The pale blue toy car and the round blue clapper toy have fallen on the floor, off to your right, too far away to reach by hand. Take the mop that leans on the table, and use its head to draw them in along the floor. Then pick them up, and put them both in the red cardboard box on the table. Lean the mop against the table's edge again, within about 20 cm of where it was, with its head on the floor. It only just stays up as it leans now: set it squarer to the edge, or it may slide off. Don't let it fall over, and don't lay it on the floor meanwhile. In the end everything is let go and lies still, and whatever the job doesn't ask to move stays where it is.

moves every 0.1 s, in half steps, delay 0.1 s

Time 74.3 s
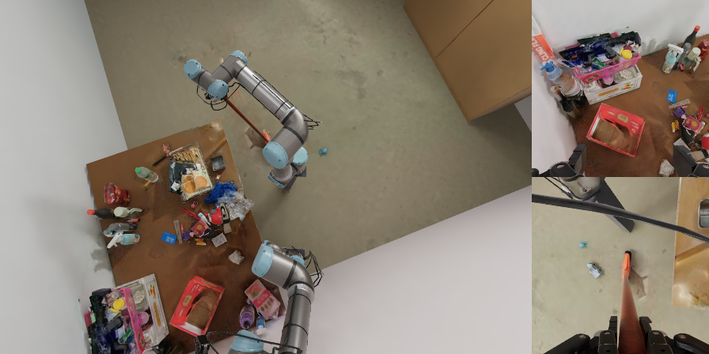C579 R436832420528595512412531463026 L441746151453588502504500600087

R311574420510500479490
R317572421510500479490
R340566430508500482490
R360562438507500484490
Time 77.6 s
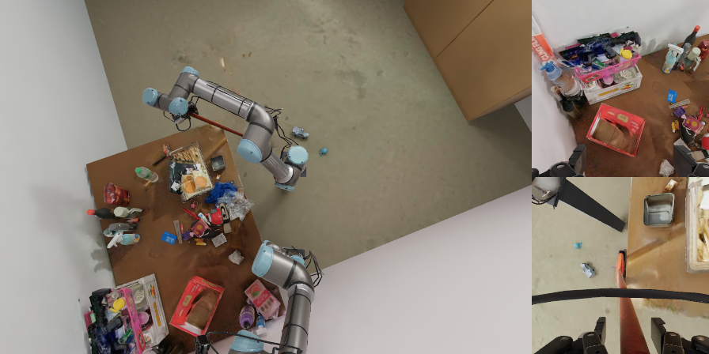C579 R398846404535592515415538464063 L441746151453588502504500600087

R463398492500498502524
R467384497501496504510
R498398527502490508500
R526416554503486512500
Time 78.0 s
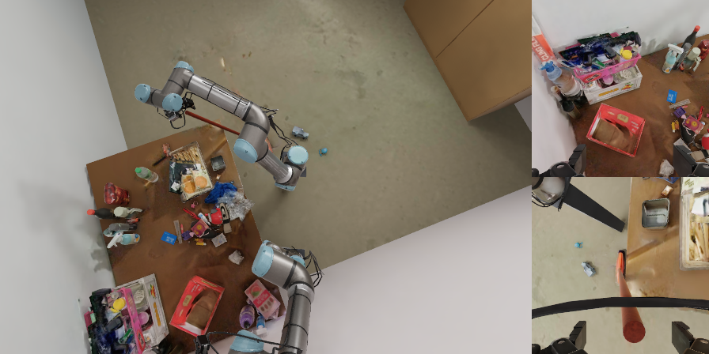C579 R394833404534593515415537464087 L441746151453588502504500600087

R567442594503478516500
R599458628505474521500
R626478649506470525500
R643494661508466527500
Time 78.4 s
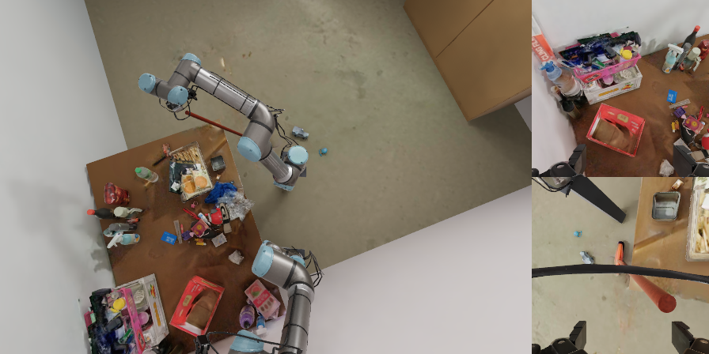C579 R405826418524595520416531455087 L441746151453588502504500600087

R657522658508466527500
R664546651508466527500
R666580632507468525500
R666608615507470523500
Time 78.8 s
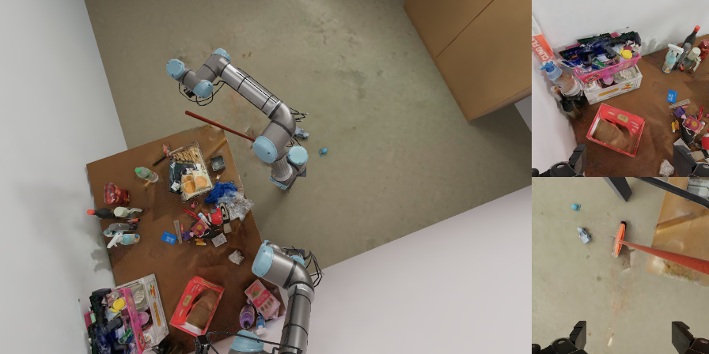C579 R421829435512596524420524445087 L441746151453588502504500600087

R661636590507472521500
R655656571504476520500
R649672556504478518500
R645680544503480516500
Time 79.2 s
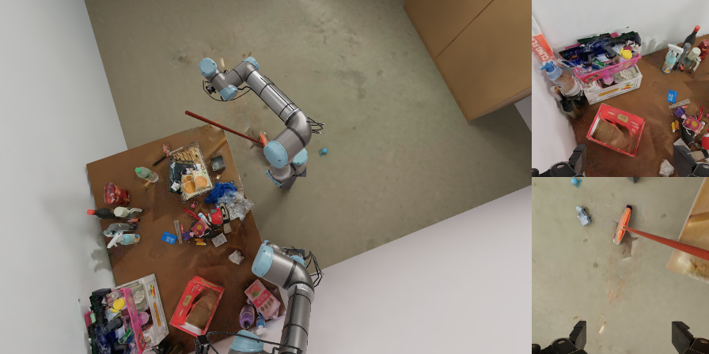C579 R441846446500596527425518437087 L441746151453588502504500600087

R641686539503480516500
R641688535505482515500
R640690533505482515500
R638690531505482515500
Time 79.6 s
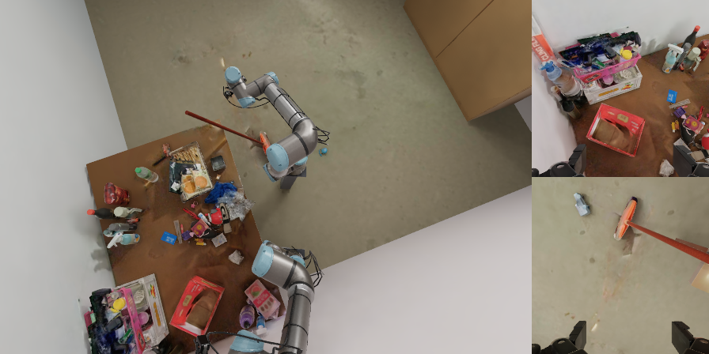C579 R458869451492596528429514431087 L441746151453588502504500600087

R638688531503482516500
R637688530503482514500
R637688530503482514500
R637690530503482514500
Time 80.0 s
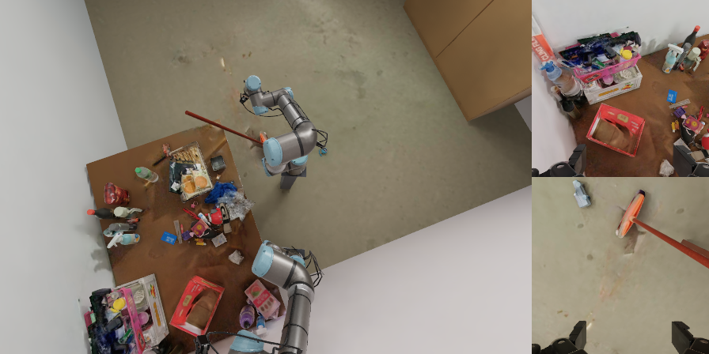C579 R475891456484594528433511426087 L441746151453588502504500600087

R637690530503482514500
R637690530503482516500
R638688531503482516500
R638688531503482516500
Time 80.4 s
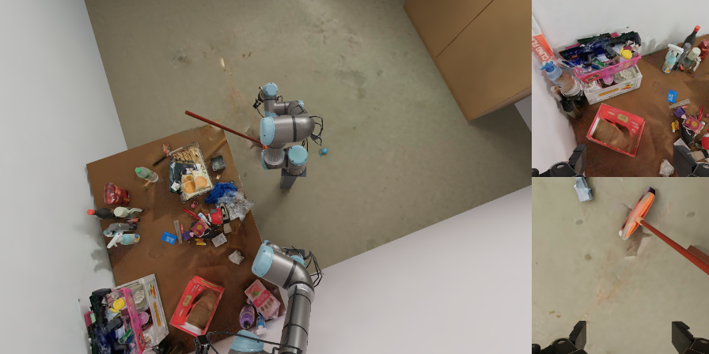C579 R491915460476593528439508421087 L441746151453588502504500600087

R637688530505482515500
R637688530505482515500
R637690530505482515500
R637690530503482516500
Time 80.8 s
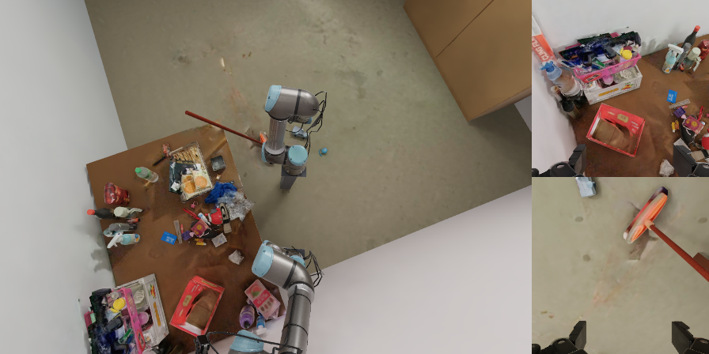C579 R508937464468591527444506417087 L441746151453588502504500600087

R637690530503482514500
R638690531503482514500
R638692531503482514500
R638692531503482516500
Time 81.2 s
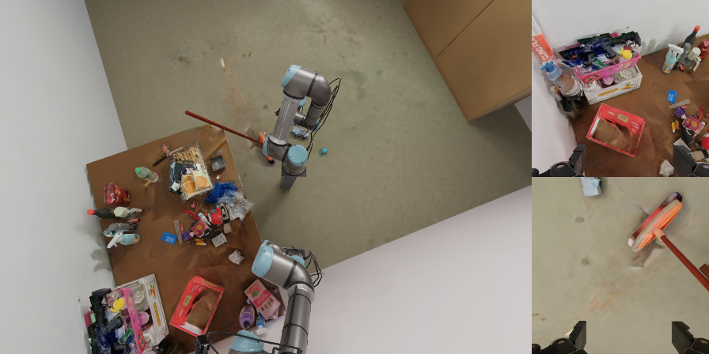C579 R525960468461589525451503413087 L441746151453588502504500600087

R638694531503482516500
R638694531503482516500
R633696530503482516500
R631696529505484513500
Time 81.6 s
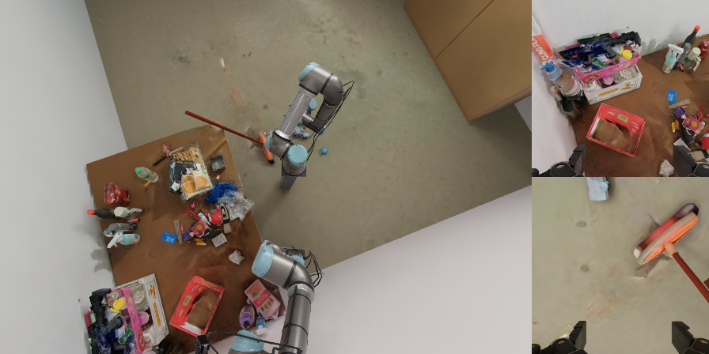C579 R542983472454586523457501410087 L441746151453588502504500600087

R625700528505484513500
R620704527503486514500
R612710525503486512500
R605714522503486512500
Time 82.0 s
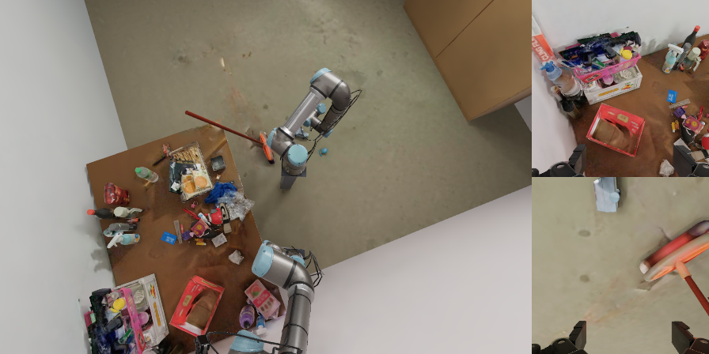C579 R557999476448582521463501407087 L441746151453588502504500600087

R594720520503488512500
R586722518502488510500
R575726516502490510500
R567730514502490508500
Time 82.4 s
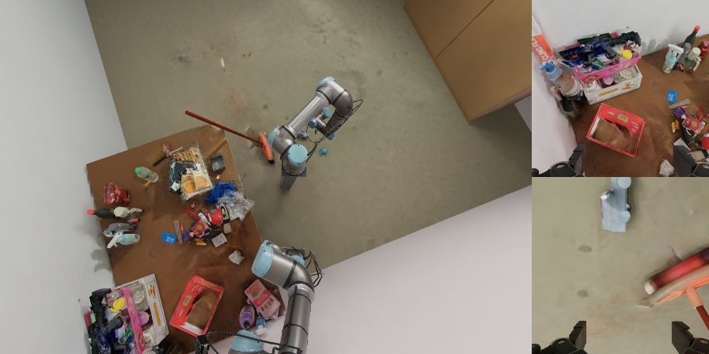C579 R569999479443580519468500405087 L441746151453588502504500600087

R554734511501492506500
R545736509501494506500
R534736505501496504500
R525734503
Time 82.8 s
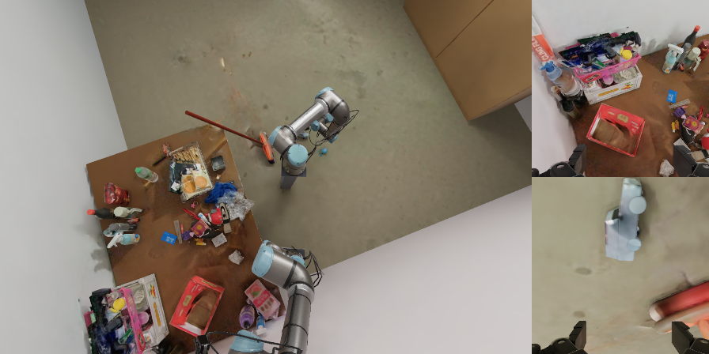C579 R576999481440578518471500404087 L441746151453588502504500600087

R515714501
R508692498
R502650498
R499614496
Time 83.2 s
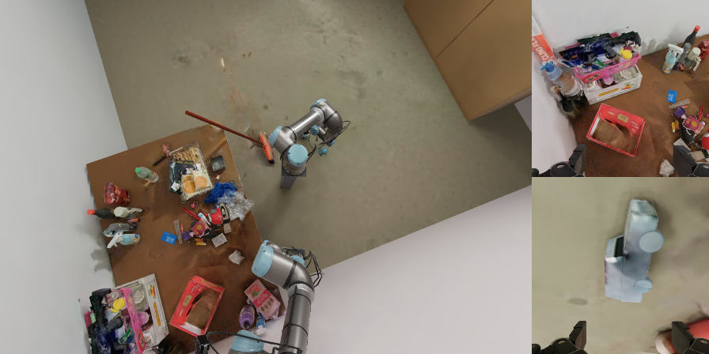C579 R578999481440578518472500404087 L441746151453588502504500600087

R497574497
R497544497
R497524497
R497514497
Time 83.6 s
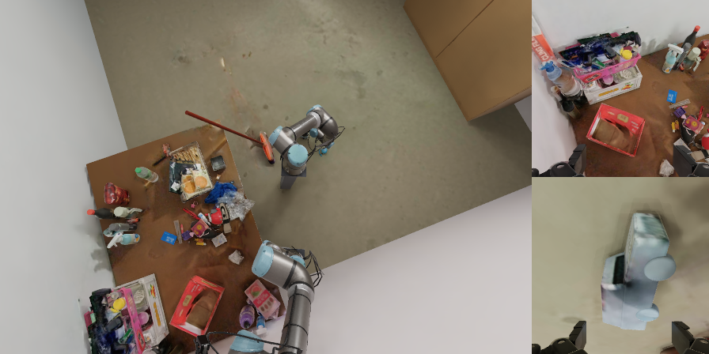C579 R578999481440578518472500404087 L441746151453588502504500600087

R497508497
R497506497
R497504497
R497504497
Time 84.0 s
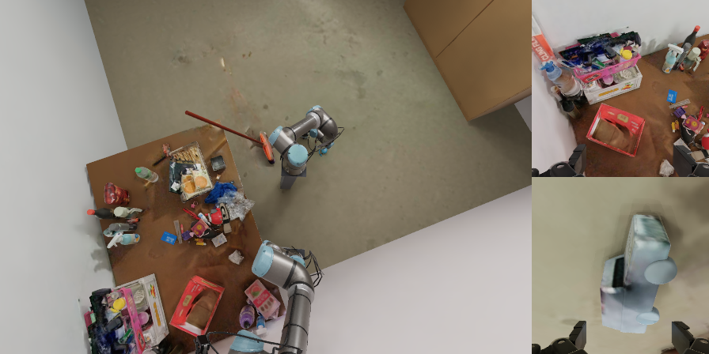C579 R578999481440578518472500404087 L441746151453588502504500600087

R497502497
R497502497
R497502497
R497502497
R498502498
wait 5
R498514500
R498526502
R497550505500502500500
R495570505500504500500
R495572505
